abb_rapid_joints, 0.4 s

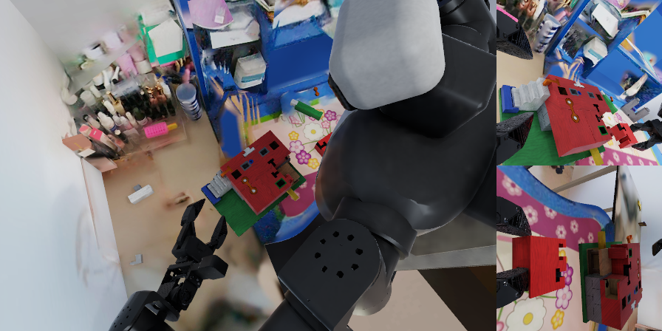R joints -40 -68 141 -86 -12 -53 -33, 57 -211 28, 35 79 -51, 91 -41 0, 41. L joints -65 76 -116 -89 -4 -52 5, 287 191 148, 19 -91 -38, -78 10 -62, 73. Camera 111 304 1000, 17 -30 -94, -86 -51 0
T_ROB_R: MoveAbsJ [-40.1,-67.6,140.8,-86.4,-11.6,-52.7,-32.5], vmax, fine, tool0;
T_ROB_R: g_MoveTo 40.5;
T_ROB_L: MoveAbsJ [-64.7,76.3,-116.5,-88.9,-4.0,-52.4,5.4], vmax, fine, tool0;
T_ROB_L: g_MoveTo 72.5;

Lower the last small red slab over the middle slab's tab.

T_ROB_R: MoveAbsJ [-49.3,-79.9,142.6,-106.1,-10.9,-41.8,-23.5], vmax, fine, tool0;
T_ROB_R: g_MoveTo 0.0;
T_ROB_L: g_MoveTo 72.6;
